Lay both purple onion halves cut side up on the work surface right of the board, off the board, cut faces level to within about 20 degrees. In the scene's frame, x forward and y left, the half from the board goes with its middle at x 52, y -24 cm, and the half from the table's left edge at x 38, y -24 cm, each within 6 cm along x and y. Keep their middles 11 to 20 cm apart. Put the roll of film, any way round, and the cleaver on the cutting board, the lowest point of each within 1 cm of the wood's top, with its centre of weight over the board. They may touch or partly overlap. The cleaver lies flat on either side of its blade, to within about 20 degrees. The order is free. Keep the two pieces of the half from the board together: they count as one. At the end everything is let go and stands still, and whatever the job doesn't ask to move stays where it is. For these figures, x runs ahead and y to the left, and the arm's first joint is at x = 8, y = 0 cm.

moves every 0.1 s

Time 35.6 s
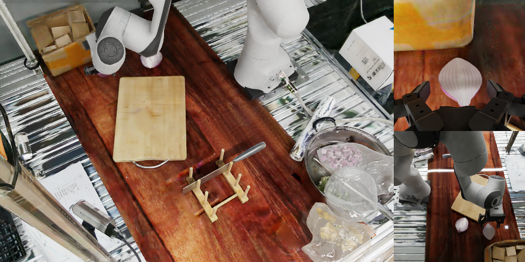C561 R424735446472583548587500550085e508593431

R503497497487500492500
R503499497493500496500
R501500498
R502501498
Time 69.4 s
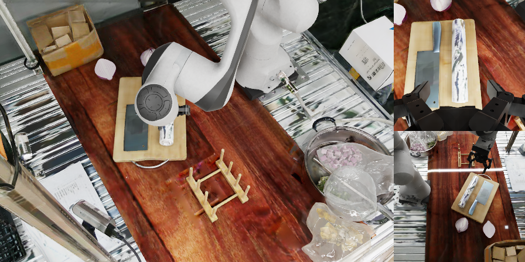C561 R482706382498587549600501502085e543578426

hold
hold
hold
hold
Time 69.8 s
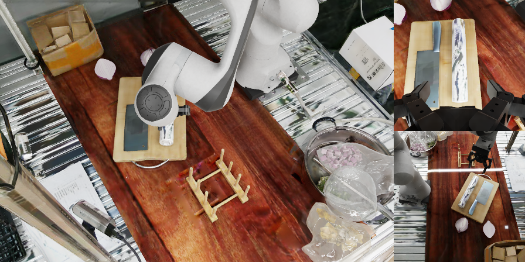C561 R482706381499587548600500502085e543578426

hold
hold
hold
hold
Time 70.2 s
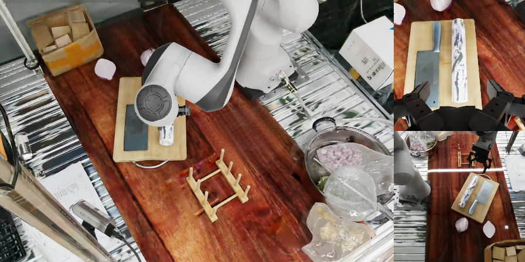C561 R482706381499587549600500502085e543578426

hold
hold
hold
hold
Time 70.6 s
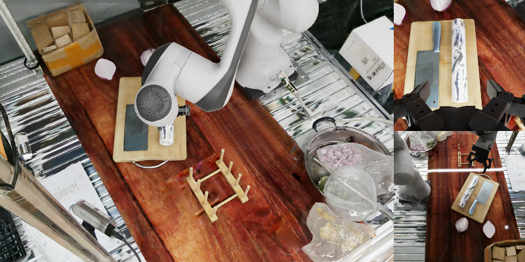C561 R482706381499587549600500502085e543578426

done
